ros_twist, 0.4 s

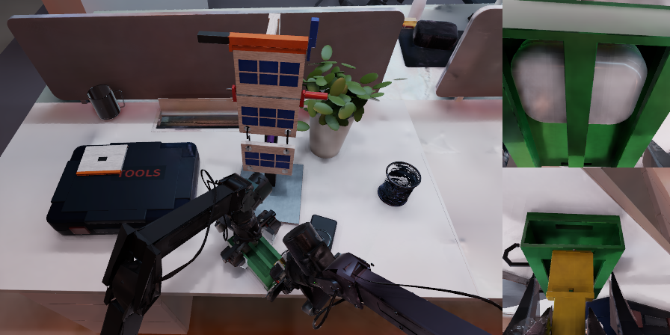R 283 -30 89, 37 41 -83, -74 67 1, 20. L 336 22 34, -17 -21 -96, 74 -67 2, 80. Camera 4 -4 815, 61 6 -79, 5 -100 -3

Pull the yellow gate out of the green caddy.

right_twist: {linear: {x: 0.004, y: -0.003, z: 0.021}, angular: {x: 0.00, y: -0.02, z: -0.03}}
right_gripper: {position: 0.000}
left_twist: {linear: {x: 0.000, y: 0.000, z: 0.000}, angular: {x: 0.00, y: 0.00, z: 0.00}}
left_gripper: {position: 0.039}
